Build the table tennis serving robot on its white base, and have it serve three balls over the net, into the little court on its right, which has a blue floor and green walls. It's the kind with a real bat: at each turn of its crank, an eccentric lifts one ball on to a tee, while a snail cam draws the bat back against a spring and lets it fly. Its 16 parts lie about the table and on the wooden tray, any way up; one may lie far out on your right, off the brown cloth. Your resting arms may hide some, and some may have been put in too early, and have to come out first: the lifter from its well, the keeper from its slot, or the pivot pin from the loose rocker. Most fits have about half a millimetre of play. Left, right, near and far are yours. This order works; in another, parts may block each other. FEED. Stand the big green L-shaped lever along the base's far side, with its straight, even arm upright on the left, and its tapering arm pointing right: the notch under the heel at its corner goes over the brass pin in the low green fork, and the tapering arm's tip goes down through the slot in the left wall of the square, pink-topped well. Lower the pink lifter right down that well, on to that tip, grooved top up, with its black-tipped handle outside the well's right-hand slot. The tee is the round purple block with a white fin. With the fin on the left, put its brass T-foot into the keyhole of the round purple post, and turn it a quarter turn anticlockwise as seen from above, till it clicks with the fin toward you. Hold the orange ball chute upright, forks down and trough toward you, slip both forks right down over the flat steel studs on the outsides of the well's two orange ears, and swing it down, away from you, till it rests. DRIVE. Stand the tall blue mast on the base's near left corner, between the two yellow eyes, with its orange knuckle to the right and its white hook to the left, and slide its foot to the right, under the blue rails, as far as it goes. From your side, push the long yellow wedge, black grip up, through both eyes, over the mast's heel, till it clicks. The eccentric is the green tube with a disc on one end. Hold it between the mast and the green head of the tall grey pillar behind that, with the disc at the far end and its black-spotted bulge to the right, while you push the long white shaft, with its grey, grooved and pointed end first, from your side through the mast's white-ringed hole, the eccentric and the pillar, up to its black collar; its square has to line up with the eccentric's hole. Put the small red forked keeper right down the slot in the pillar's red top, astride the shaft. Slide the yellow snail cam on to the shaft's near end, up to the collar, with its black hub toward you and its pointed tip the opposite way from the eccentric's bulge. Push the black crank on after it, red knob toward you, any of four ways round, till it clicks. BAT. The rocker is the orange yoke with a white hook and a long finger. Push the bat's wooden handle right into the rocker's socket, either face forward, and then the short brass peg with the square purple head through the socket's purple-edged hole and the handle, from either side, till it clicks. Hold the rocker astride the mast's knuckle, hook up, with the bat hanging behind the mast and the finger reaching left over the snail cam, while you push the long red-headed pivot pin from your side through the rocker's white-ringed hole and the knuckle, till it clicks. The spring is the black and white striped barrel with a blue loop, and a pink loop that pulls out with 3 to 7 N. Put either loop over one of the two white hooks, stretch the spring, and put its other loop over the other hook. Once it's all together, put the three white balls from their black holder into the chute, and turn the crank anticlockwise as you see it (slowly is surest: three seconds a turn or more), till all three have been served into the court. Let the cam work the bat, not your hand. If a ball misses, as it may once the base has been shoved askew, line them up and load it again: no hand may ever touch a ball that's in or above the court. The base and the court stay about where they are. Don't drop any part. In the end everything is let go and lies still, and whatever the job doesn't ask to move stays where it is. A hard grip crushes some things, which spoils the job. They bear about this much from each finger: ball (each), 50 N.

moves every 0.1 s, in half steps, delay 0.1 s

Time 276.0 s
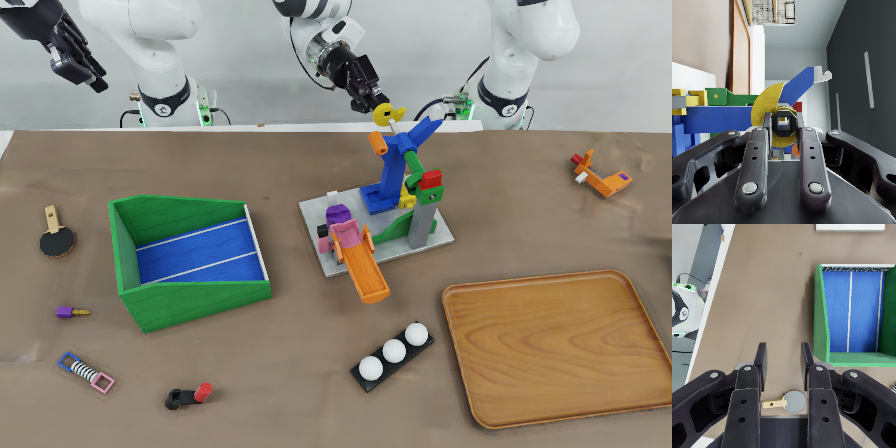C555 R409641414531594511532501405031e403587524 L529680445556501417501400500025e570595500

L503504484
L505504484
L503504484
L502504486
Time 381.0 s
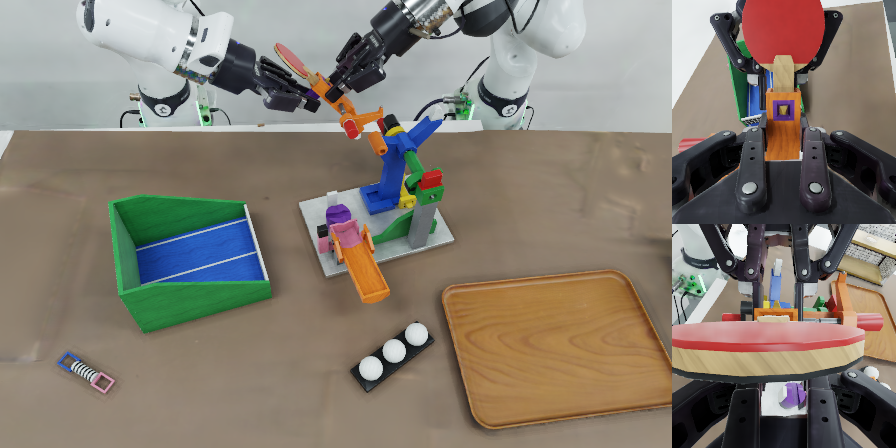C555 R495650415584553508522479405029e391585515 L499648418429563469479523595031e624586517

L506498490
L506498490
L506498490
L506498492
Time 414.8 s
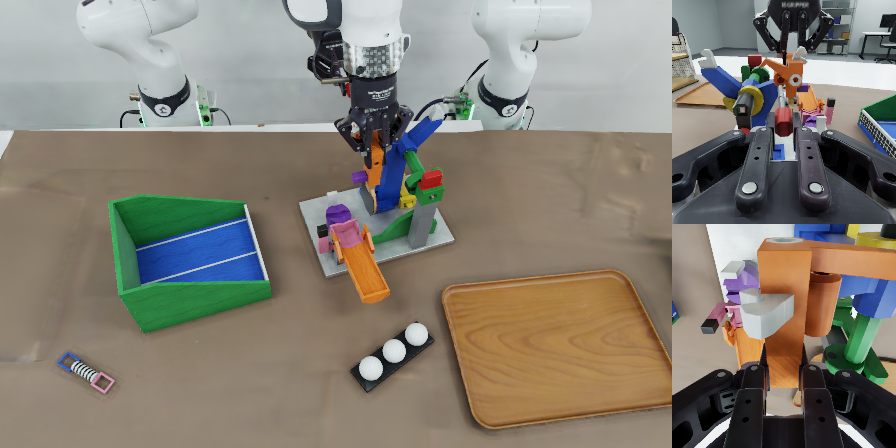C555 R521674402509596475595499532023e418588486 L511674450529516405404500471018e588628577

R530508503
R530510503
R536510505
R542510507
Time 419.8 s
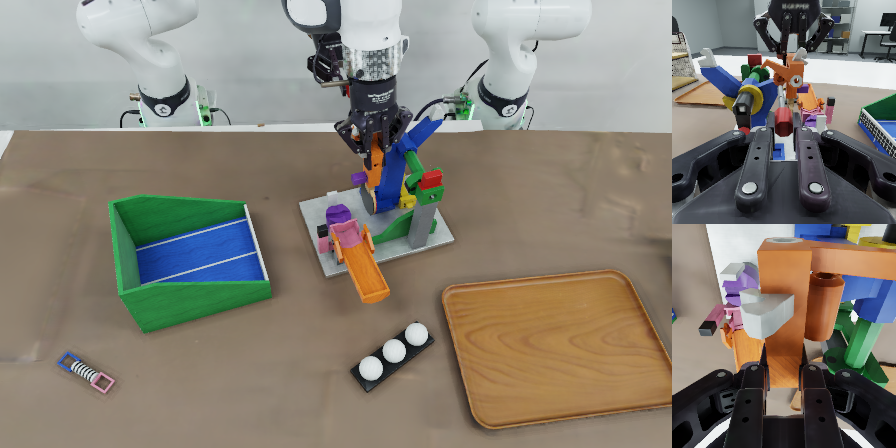C555 R521675402509597477594499534023e419588485 L511674450529516406404500471018e588628577

R492498492
R494498494
R494498496
R494498496
R494498496
R494498496
R496498498
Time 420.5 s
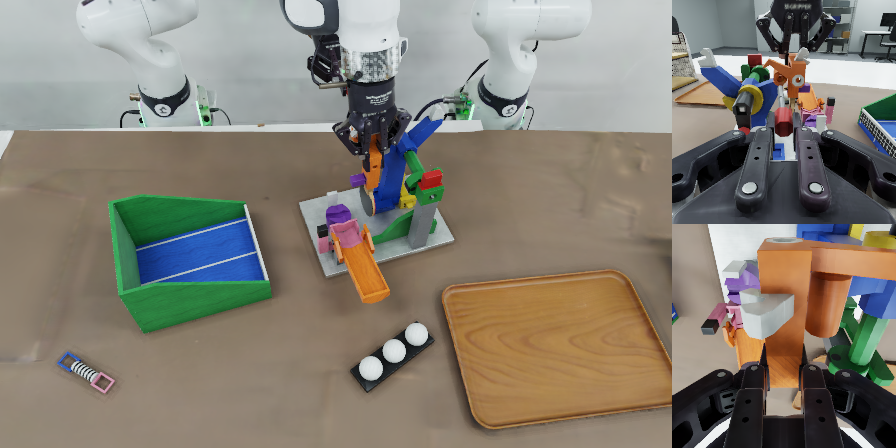C555 R520675401509597476594499533023e418588485 L511674450529516406404500471018e588628577

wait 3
R502498502
R508498504498504500490
R510500504
R512500504
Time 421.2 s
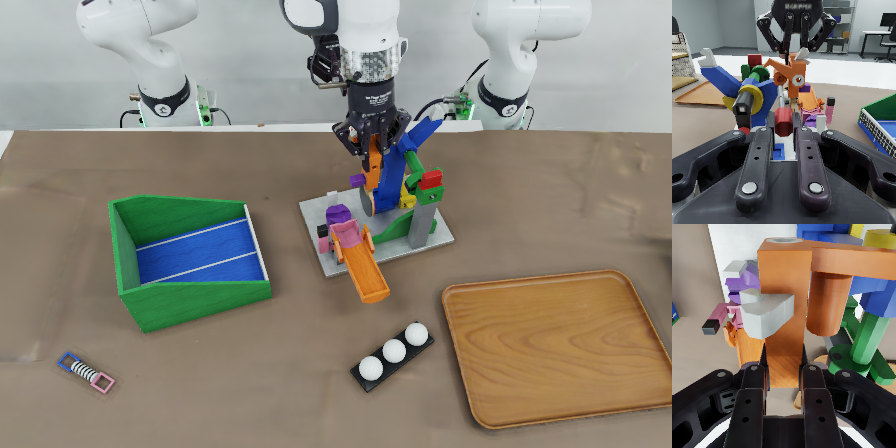C555 R521675401509597476595498532023e418588485 L511674450529516406404500471018e588628577

R512500502
R512500500
R514500498
R516500499
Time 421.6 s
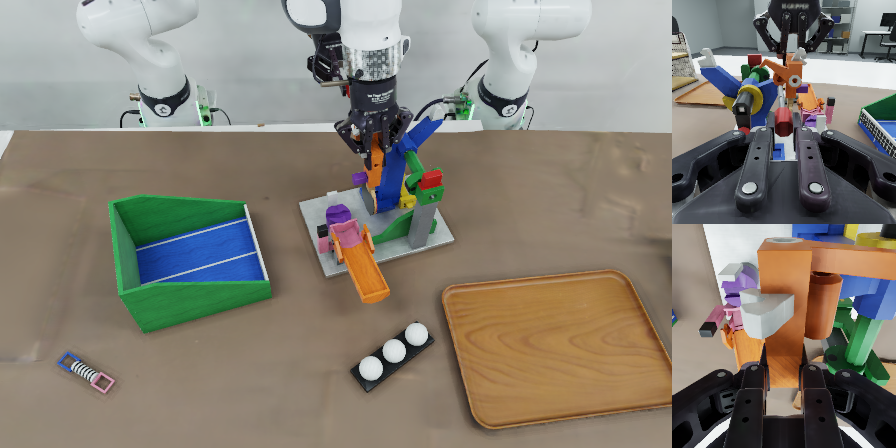C555 R521675402510597477595498531023e419588485 L511674450529516406404500471018e588628577

R522500501
R528502503
R530502503
R500500500
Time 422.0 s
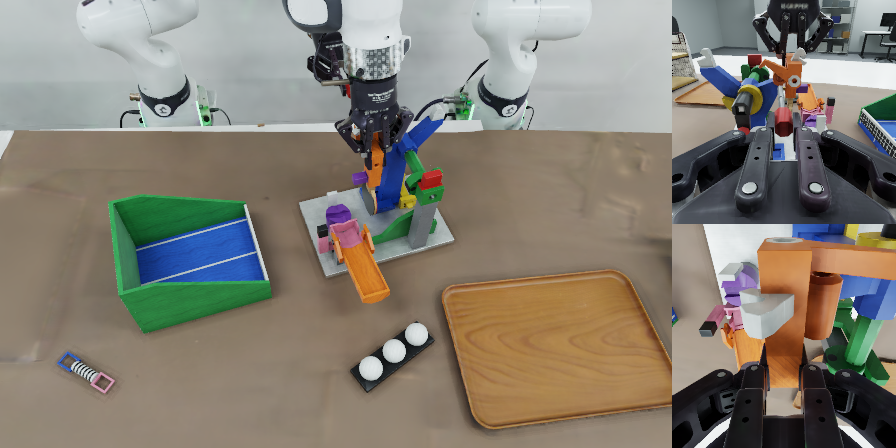C555 R521675402509597476595499531023e419588485 L511674450529516406404500471018e588628577

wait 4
R506498500
R512496500502498500490
R514494496
R516492495
R518496493
R518502491
R516510495
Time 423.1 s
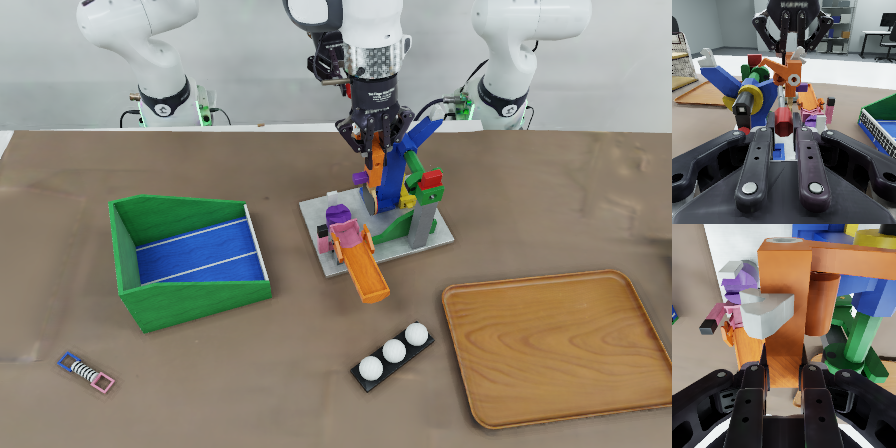C555 R522674402509596475595499531023e419588485 L511674450529516406404500471018e588628577

R516514497
R514514502
R514514506
R514510508
R514506510
R514502508
R516498505
R518498501
R520498497
R520504495
R522508493
R520514497
R518518499
R518516503
R516514505
R518510505
R518508503
R522508505
R526508505
R526508505
R526510505
R526510505
R526510505
R526510505
R526510505
R526508505
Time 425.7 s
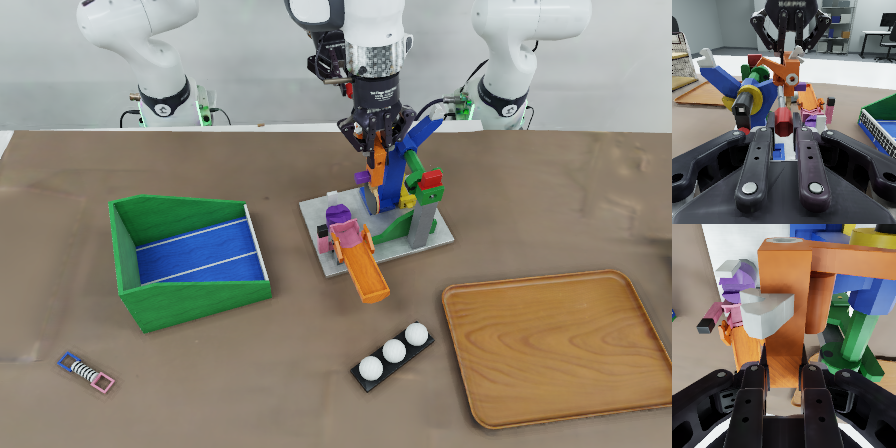C555 R523674402510596475595499532023e419588485 L511674450529516406404500471018e588628577

R522508505
R514508500
R502506498
R494502496
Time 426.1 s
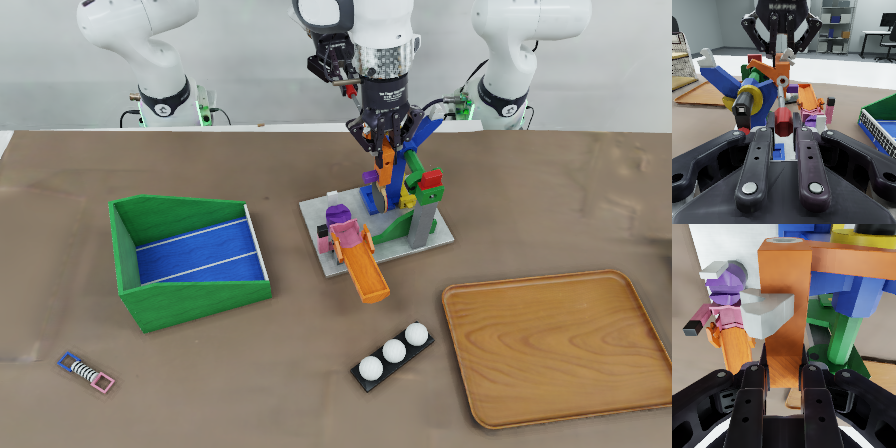C555 R526675404510597477595498532023e421589483 L511674450529516406404500471018e588628577

R492498494
R490496496
R492496496
R492496496
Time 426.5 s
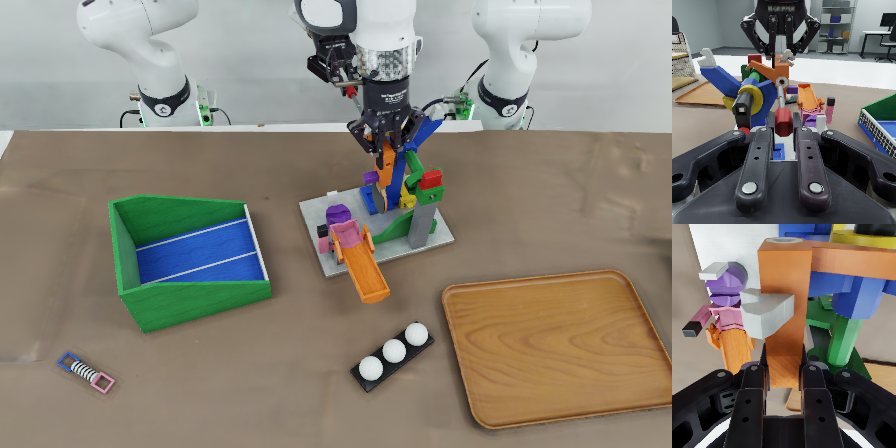C555 R526675403509597477595499532023e421589482 L511674450529516406404500471018e588628577

R494496496
R494496496
R494496496
R494496498
R496496498
R496496500
R496496500
R496496500
R496496500
hold
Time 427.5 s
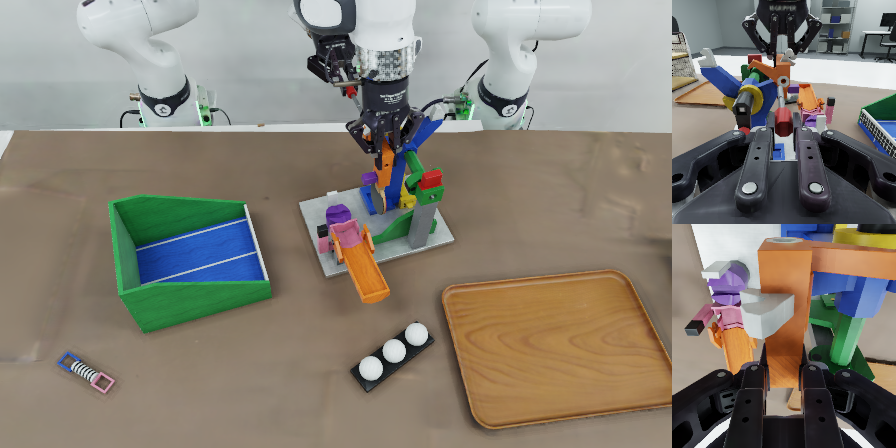C555 R526675403509597477595499532023e421589482 L511674450529516406404500471018e588628577

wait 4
R504504504
R510504506
R510504506
R510504506
R510504506
R510504506
R510504506
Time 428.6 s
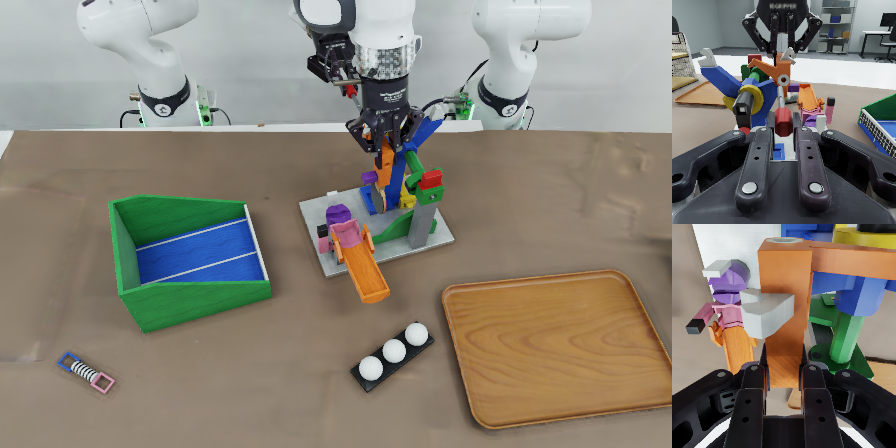C555 R526674403509597476595499532023e421589483 L511674450529516406404500471018e588628577

R508506504
R508506502
R506506502
R506506500
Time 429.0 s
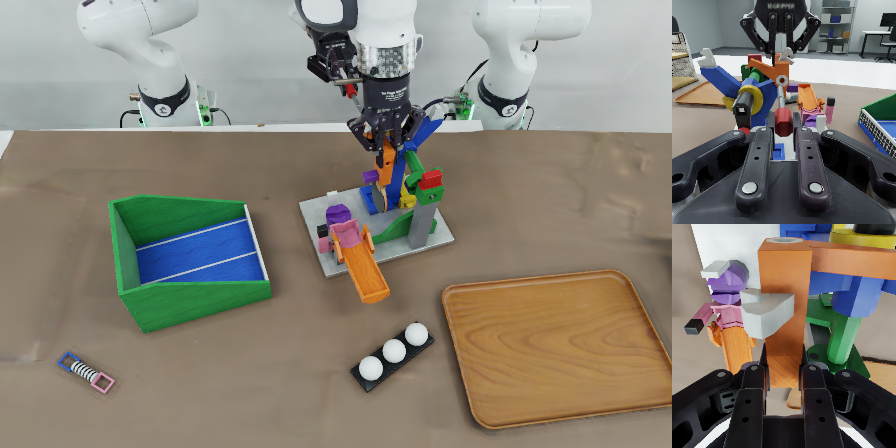C555 R526674403509597476595499532023e421589483 L511674450529516406404500471018e588628577

R504506500
R504506500
R504504500
R504504498
R504502498
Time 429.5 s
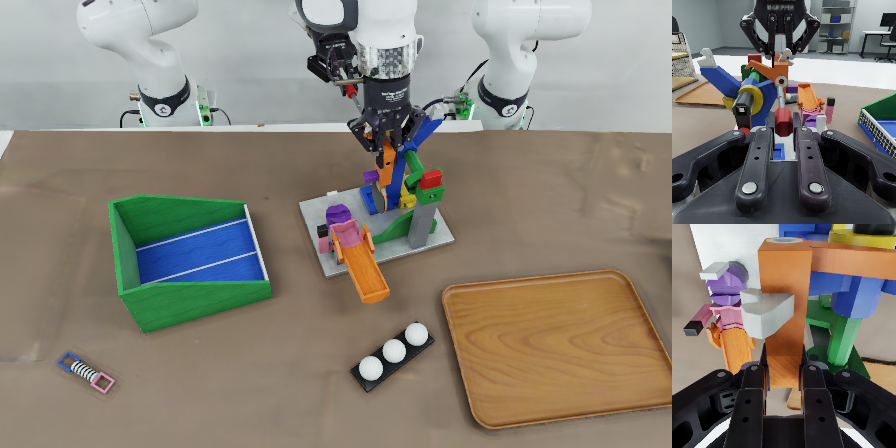C555 R526675404509597476595499532023e421589482 L511674450529516406404500471018e588628577

R504500498
R504500498
R504498498
R504498498
R504496498
R502496498
R502496498
hold
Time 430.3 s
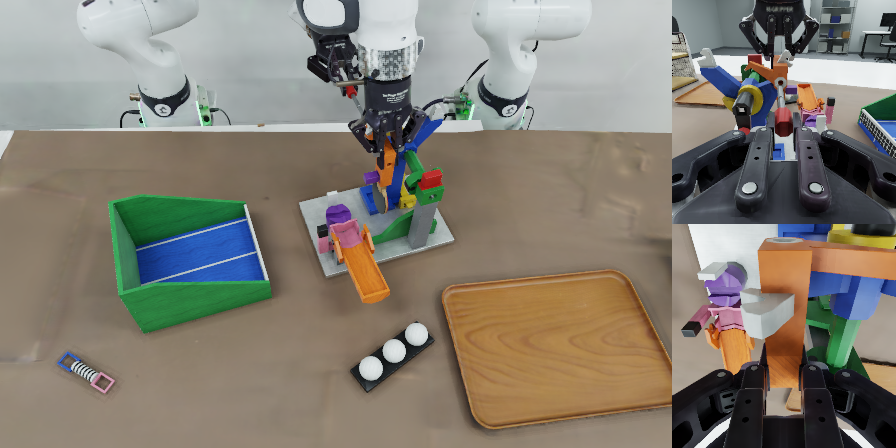C555 R527675404509597476595499532023e422589482 L511674450529516406404500471018e588628577

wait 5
L502498494
L502498488502502500490
L504498486
L505498482
L507498478
L507498478
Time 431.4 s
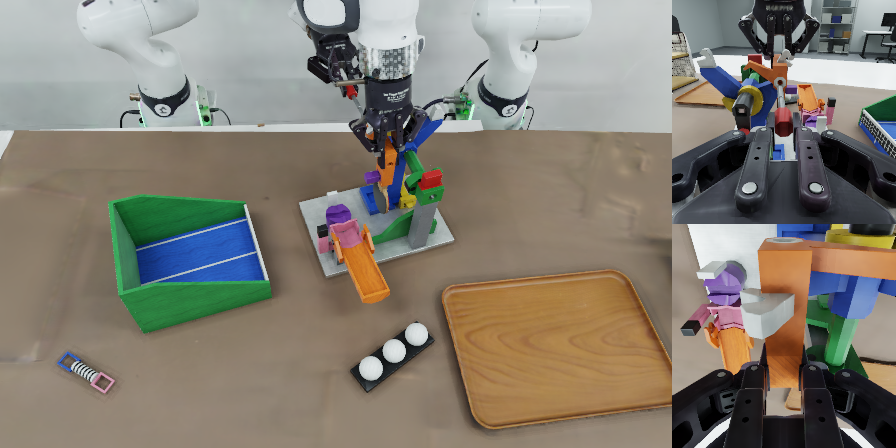C555 R527675404509597476595499532023e422589482 L511674449529517406404500471018e587628577

L507498480
L507498482
L507498484
L507498484
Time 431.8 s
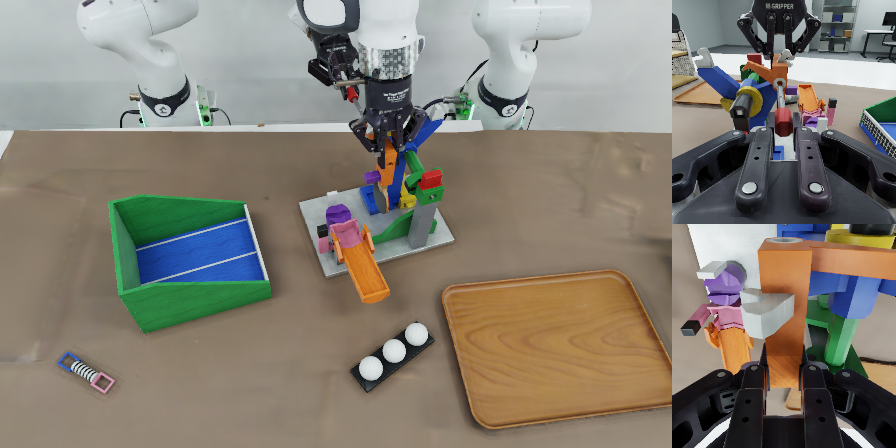C555 R527675404509597476595499532023e422589482 L512674447529517406405500470018e586627576

L507496484
L507496480
L509496478
L509496478
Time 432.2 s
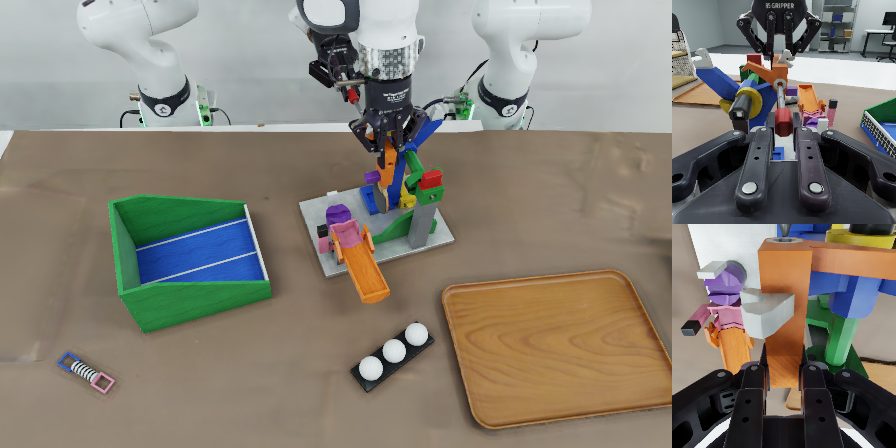C555 R527675403509597476595499532023e422589482 L512674446529517406405500470018e586627576

L509498480
L507498482
L507498482
L509498482
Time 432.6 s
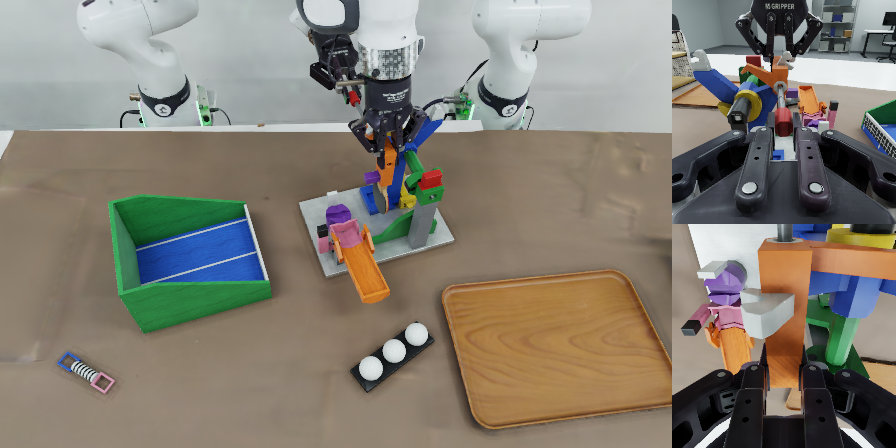C555 R527675403509597476595499532023e422589482 L513674444529517406404500470018e585627576

L509500482
L511500480
L511500476
L511500474
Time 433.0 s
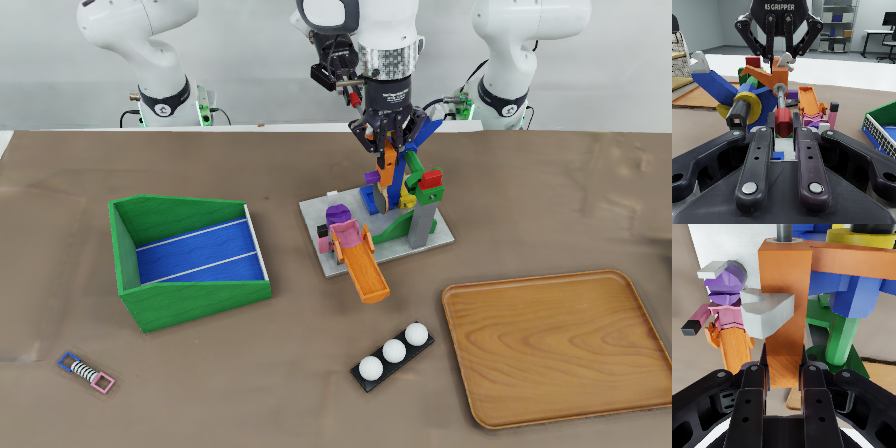C555 R527675403509597476595499532023e422589482 L513674443529517406404500470018e585627576

L511500472
L511500476
L511500476
L511500476
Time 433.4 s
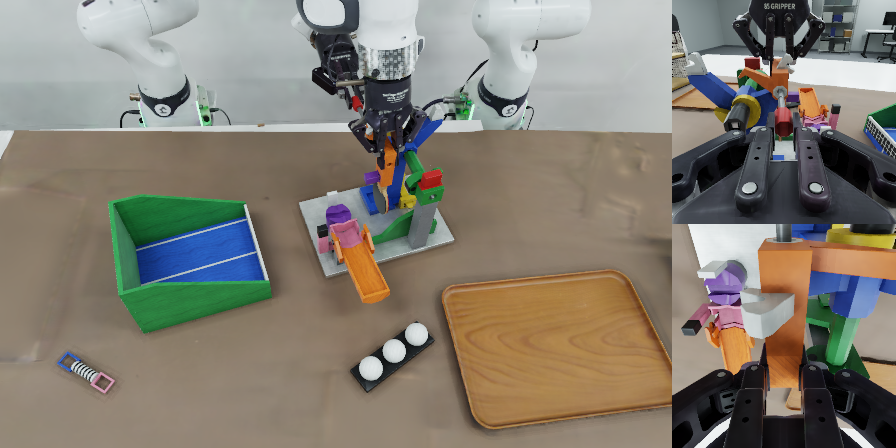C555 R527675403509597476595499532023e422589482 L514674440529517406405500470018e584627575

L511502474
L513502472
L513500472
L511500476
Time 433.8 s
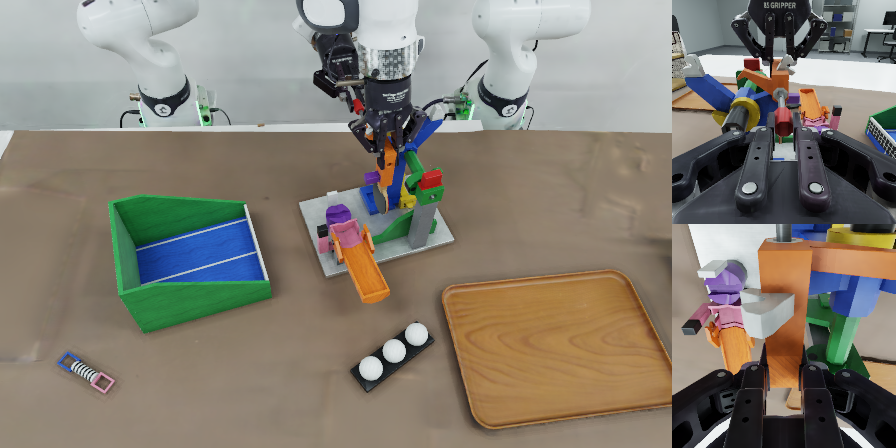C555 R527675403509597476595499532023e422589482 L515674438529517406405500470018e583627575

L511500476
L511500474
L511500476
L511500476
